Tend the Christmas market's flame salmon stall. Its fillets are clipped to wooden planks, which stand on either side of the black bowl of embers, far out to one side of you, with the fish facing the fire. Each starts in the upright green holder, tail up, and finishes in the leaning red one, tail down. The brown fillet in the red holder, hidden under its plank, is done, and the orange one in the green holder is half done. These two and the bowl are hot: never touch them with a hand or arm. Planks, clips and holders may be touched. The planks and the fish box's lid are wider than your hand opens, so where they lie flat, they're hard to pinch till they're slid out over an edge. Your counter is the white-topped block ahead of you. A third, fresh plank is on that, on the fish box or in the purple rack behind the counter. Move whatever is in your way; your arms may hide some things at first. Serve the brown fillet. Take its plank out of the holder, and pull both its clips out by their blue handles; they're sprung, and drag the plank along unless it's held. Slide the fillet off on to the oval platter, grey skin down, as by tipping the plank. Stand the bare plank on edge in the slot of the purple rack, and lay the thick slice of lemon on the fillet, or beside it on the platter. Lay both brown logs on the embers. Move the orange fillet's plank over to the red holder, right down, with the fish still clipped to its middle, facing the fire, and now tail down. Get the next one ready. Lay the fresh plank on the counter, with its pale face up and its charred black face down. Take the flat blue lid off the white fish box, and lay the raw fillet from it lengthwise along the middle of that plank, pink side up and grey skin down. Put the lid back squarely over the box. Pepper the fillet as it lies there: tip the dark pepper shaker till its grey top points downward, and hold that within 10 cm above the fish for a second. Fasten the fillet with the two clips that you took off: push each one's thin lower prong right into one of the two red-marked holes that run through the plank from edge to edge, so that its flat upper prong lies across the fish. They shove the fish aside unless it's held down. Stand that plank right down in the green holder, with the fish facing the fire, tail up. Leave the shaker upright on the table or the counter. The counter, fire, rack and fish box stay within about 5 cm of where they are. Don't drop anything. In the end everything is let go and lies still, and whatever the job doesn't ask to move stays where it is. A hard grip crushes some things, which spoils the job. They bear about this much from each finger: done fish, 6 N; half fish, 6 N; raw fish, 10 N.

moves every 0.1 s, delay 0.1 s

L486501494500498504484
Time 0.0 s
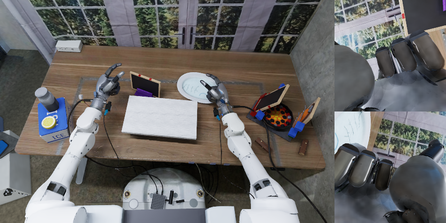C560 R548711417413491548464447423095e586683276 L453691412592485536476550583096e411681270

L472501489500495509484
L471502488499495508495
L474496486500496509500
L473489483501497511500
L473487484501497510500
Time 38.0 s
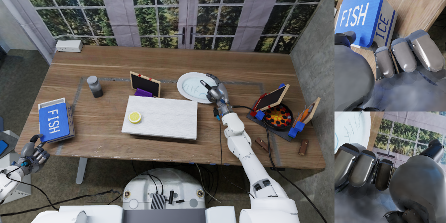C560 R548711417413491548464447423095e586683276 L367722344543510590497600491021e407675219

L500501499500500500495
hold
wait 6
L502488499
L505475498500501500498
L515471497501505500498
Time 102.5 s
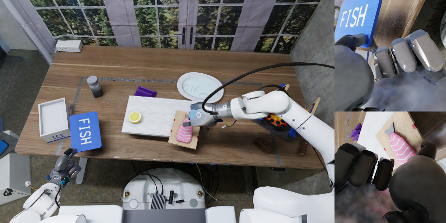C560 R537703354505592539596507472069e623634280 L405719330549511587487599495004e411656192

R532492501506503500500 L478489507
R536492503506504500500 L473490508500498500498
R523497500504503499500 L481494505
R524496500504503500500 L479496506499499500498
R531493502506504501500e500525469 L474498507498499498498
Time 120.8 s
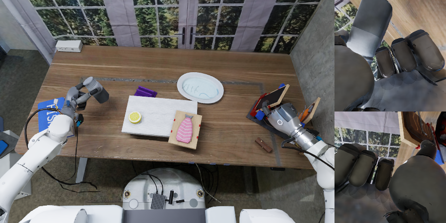C560 R619693369536537586572547449069e608666224 L423699394575544549434549558054e383656251

L518484474495504491490
L520484475494504490490
L521484475493503490490
L522483476494503491490
L523483477494503490490
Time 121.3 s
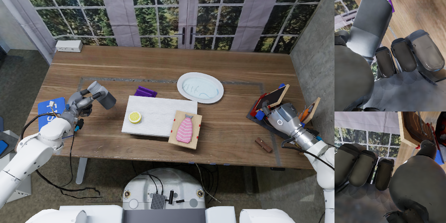C560 R619693369536537586572547449069e608666224 L433691381585534540448566554054e380651243

L525484477494502490490
L526483478494502490490
L528485479493502490490
L528485481493501490490
L529485481493501491490
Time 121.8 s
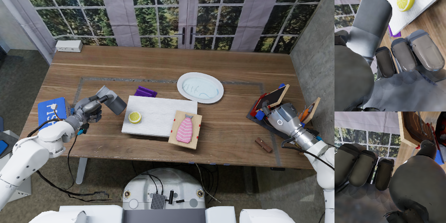C560 R619693369536537586572547449069e608666224 L446684370592521534464581546054e381651238

L518489489497501495490
L519489491498500494490
L526490488494499491490
L534489484493501490490
L534489487494500490490
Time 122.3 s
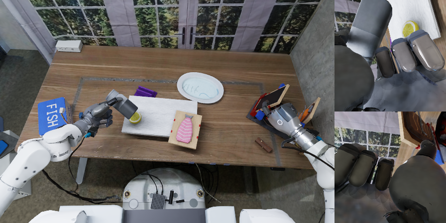C560 R619693369536537586572547449069e608666224 L458680364594511532477590536054e382653238

L535490488493499489490
L533491489494499490490
L533493491494499490490
L536494491493498488490
L530495492495499489490
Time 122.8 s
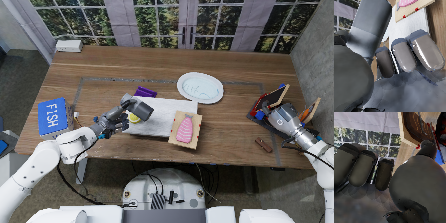C560 R619693369536537586572547449069e608666224 L474677358594498535494597524054e384658242

L531496493495499488490
L535498493492497486490e510516509
L528498494494499489490e505508509
L527499494495499489490
L530501496493497485490
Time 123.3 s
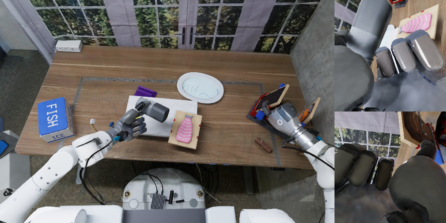C560 R619693369536537586572547449069e608666224 L488676356590483539513598513054e389665245

L535503494492498482490
L533504495492498482490e519520500
L529505497491497482490e518517499
L528506497491498482490
L526507497492498482490
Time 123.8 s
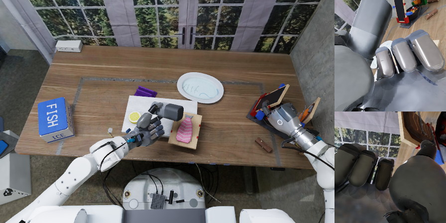C560 R619693369536537586572547449069e608666224 L502678355580463547541591502054e398675245

L523507498492498482490
L521509498492498482490
L519510498491498482490
L517510497491498482490
L516510498492498482490
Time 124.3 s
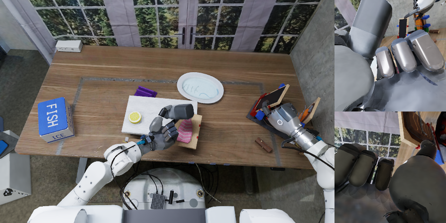C560 R619693369536537586572547449069e608666224 L513681354563446556568573493054e409683241

L514511498492499482490
L513511498491499482490
L512511498491499482490
L512510497492499482490
L511510497492499483490
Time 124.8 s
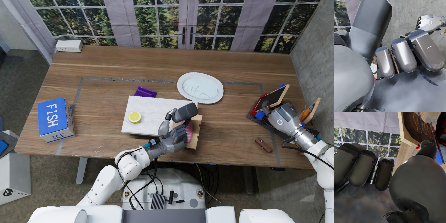C560 R619693369536537586572547449069e608666224 L519685355542437565588546487054e418687238

L510510497492500483490
L507507498495500490490
L505507498495500491490
L505504499495500488490
L506505498495500489490
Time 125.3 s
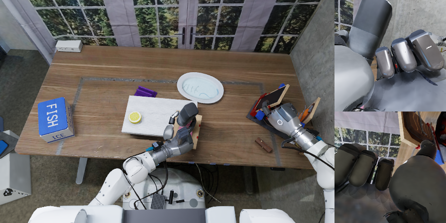C560 R619693369536537586572547449069e608666224 L522689354527436572596522484054e424689236

L506506499495500489490
L506504499494501486490
L505504499495501488490
L503502499498500495490
L502499500
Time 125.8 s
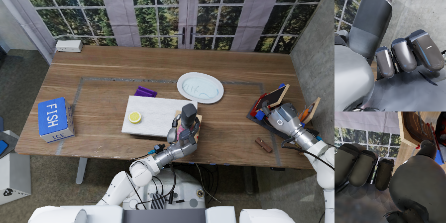C560 R619693369536537586572547449069e608666224 L524692354515439578598501482054e428690237

L501498500
L501497499
L501497499
L501497499
hold
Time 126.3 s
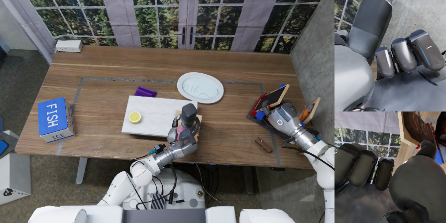C560 R619693369536537586572547449069e608666224 L524692354514439578598501483054e428690237

hold
hold
hold
hold
hold
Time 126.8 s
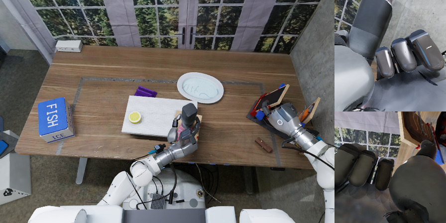C560 R619693369536537586572547449070e608666224 L524691354514439578598501483054e428690237

hold
hold
hold
hold
hold
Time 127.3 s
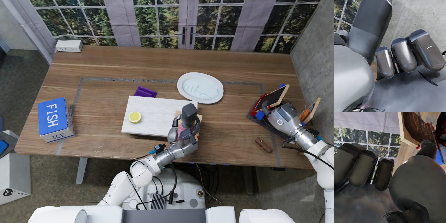C560 R619693369536537586572547449070e608666224 L524691354514439578598501483054e428690237

hold
hold
hold
L498490501502500503490
L496480502504500507490
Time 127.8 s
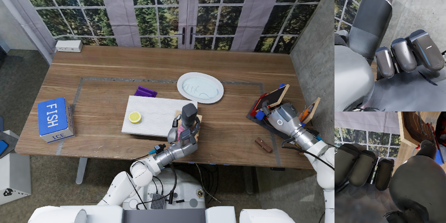C560 R619693369536537586572547449070e608666224 L525691353515439578598502482054e428690237

L490483505507500511490
L487493506509499514490
L485500507510499516490
L484497508510499516490
L483496510510499516490
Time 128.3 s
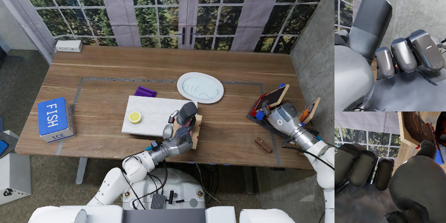C560 R619693369536537586572547449070e608666224 L521687355529434569595526484054e422688237

L483496510511500516490
L483496510511500517490
L483496510511499517490
L482495510511499517490
L481496510510500517490
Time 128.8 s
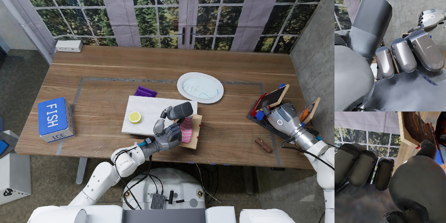C560 R619693369536537586572547449070e608666224 L513687358549435558583555492054e413685241

L480496511510500517490
L480495512511499517490
L480495512511499516490
L479495512511500516490
L478496513511500517490
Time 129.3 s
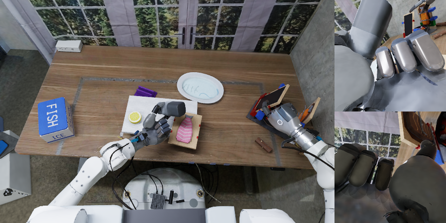C560 R619693369536537586572547449070e608666224 L504686362568444548562578503054e405680244

L477496513510500517490
L476496513510500517490
L476496514511500517490
L475496515511499517490
L474496515510499517490
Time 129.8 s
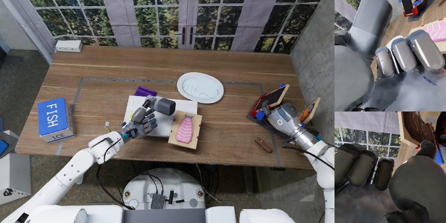C560 R619693369536537586572547449070e608666224 L493686367583460539536592518054e396673249

L473497516510500517490
L472497517511500517490
L471499518511500517490
L470500517510500517490
L469501518510500517490
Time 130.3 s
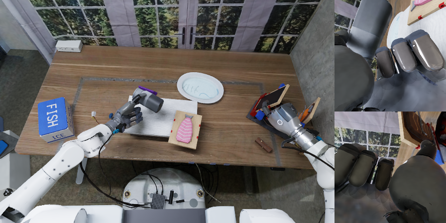C560 R619693369536537586572547449070e608666224 L480687374592480534507594534054e389665252

L468501519510500517490
L467503520510499517490
L467504520510499517490
L468506520510500517490
L468507521510500517490
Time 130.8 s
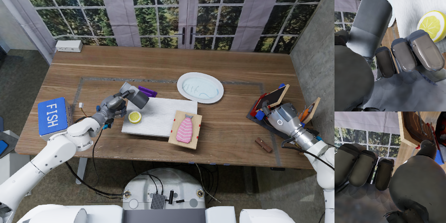C560 R619693369536537586572547449070e608666224 L465690382595504532479584550054e384658255

L468509521510500516490
L468510521510500516490
L469513520510500516490
L470514520510500516490
L472516519509500516490
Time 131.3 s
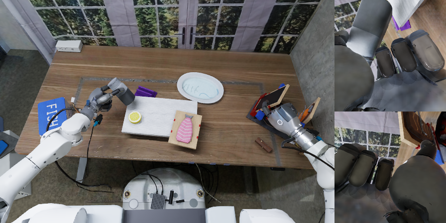C560 R619693369536537586572547449070e608666224 L450696391590527534457564564054e382655258

L473516519509499516490
L475517519510499516490
L476519519510500516490
L477521518510500515490
L478521518510500515490
